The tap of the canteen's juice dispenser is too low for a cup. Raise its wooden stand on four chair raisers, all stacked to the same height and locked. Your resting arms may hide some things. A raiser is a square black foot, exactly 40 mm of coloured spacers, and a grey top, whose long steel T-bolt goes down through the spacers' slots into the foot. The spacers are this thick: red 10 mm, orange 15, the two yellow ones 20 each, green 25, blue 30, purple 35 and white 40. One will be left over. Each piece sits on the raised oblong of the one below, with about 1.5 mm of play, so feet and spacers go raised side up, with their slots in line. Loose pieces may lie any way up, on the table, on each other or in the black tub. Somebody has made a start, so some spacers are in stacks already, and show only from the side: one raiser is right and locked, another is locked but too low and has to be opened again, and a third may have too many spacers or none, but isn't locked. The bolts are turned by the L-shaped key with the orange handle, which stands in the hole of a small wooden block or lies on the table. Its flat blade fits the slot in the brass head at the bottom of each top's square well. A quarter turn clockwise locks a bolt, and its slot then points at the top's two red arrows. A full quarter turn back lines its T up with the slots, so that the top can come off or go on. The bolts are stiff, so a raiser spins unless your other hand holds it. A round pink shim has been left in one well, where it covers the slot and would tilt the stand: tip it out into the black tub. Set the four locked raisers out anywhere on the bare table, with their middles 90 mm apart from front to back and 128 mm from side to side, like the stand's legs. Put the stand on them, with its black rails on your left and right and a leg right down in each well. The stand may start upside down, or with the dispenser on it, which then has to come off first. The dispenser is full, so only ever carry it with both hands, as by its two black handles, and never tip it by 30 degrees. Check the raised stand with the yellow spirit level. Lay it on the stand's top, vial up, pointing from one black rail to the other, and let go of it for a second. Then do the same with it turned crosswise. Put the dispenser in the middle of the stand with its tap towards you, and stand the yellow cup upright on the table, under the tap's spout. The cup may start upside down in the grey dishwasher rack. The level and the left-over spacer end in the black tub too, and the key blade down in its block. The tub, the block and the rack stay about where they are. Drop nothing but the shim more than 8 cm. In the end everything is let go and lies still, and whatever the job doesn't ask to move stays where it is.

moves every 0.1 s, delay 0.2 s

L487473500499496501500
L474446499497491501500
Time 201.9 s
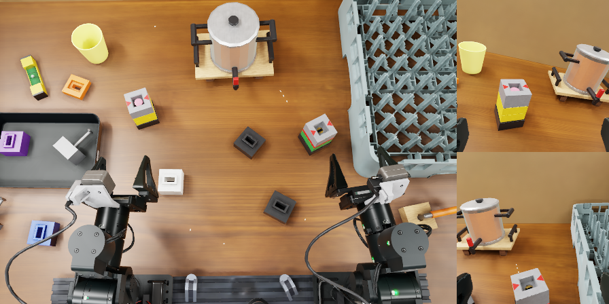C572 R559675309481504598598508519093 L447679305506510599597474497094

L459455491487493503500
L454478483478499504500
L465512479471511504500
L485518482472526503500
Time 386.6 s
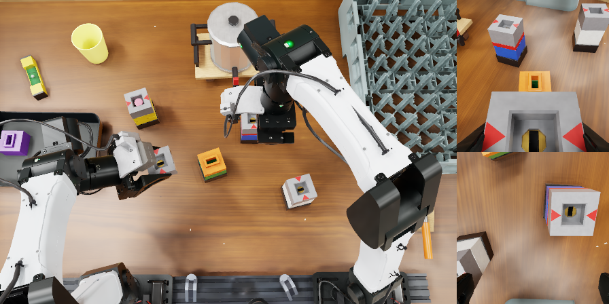C572 R518681325496600499496501600091 L467684305581550530533502406053

L510504498499501500490
L520506496498502500490
L528507497496501499490
L529506502495499499490
L527507506493496499490
L526508508491494500490
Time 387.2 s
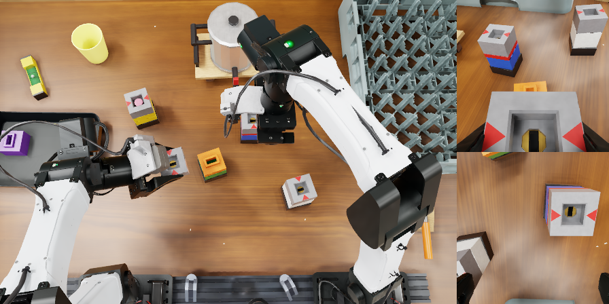C572 R518681325496600499496501600091 L477686306583548527527508404053

L524508510491493500490
L524508512491492501490
L519509513491491501490
L516511513491491502490
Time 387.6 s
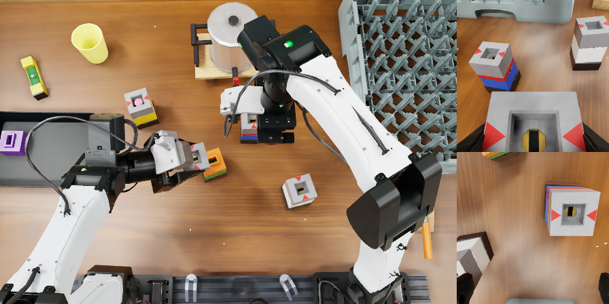C572 R518681325496600499496501600091 L487686309584546528527508404053

L508510513493491502490
L504507513495491502490
L499506510496492502490
L498507507496494502490
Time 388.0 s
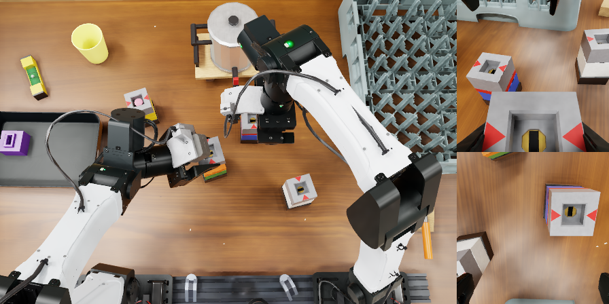C572 R518681325496600499496501600091 L491686312584546530531506405053

L497507505496495502490
L497506505497496502490
L497506505497496503490
L497506505498496503490
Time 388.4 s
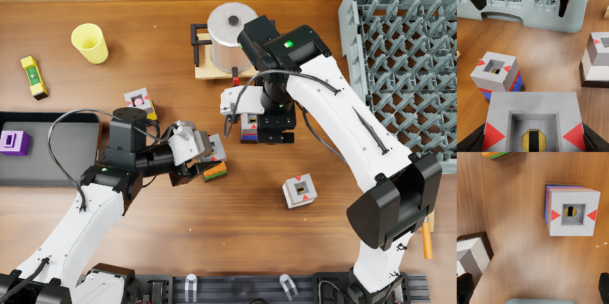C572 R518681325496600499496501600091 L491686312583547531533504406053

L498504504498497502490
L499502503
L499501502
hold
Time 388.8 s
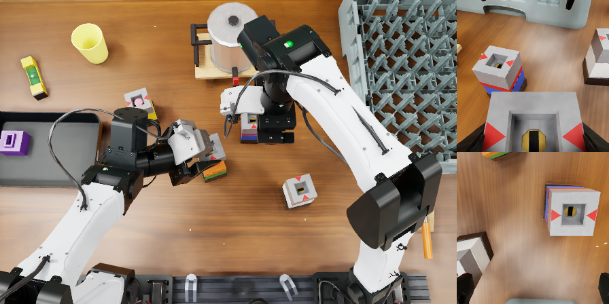C572 R518681325496600499496501600091 L491688313581549532535503406053

L500498501
L500498501
L500498501
L500498501
L500498501
L500498501
L500497501
L500499501
L500501501500500500490
L500503501499500500490
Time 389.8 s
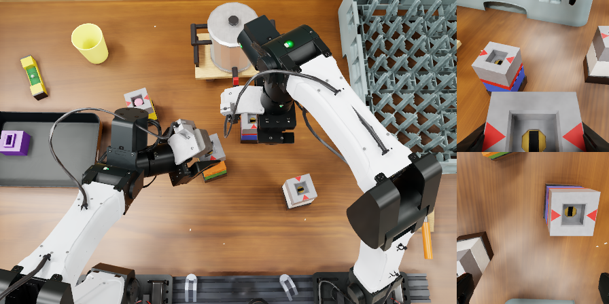C572 R518681325496600499496501600091 L490689313581550532536502407053

L500505501498500500490
L500507501497500500490
L500507501497500501490
L500505502
